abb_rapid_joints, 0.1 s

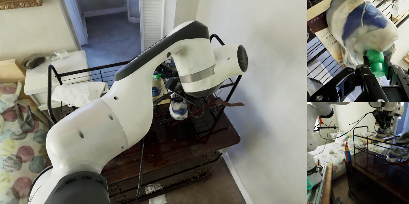R joints -116 -44 86 -103 92 88 -41, 680 79 446, 37 66 -66, -16 74 65, 26. Camera 145 3 997, 58 10 -81, 19 -98 1
MoveAbsJ [-116.3,-43.7,85.6,-103.2,92.0,88.3,-41.3], vmax, fine, tool0;
g_MoveTo 26.4;

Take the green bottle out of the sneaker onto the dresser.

MoveAbsJ [-118.9,-43.1,85.9,-99.6,91.0,86.9,-39.5], vmax, fine, tool0;
g_MoveTo 0.2;
